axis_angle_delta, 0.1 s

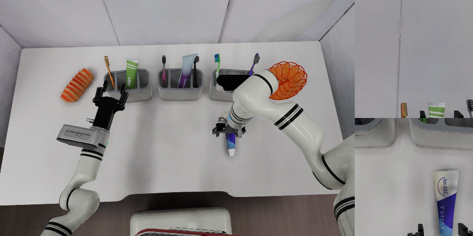R 348 -150 82, -4 0 -100, -2 -100 0, 57. L 465 199 189, 98 -21 -8, -20 -98 3, 48. Camera 151 21 877, 30 -1 -95, -2 -100 1

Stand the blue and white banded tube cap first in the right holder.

right position: 0.5 -0.4 -0.5; rotation: -0.95 -0.07 0.31 0.2; gripper: 5.8
left position: 0.0 0.0 0.0; rotation: 0.08 0.42 0.91 0.1; gripper: 4.9
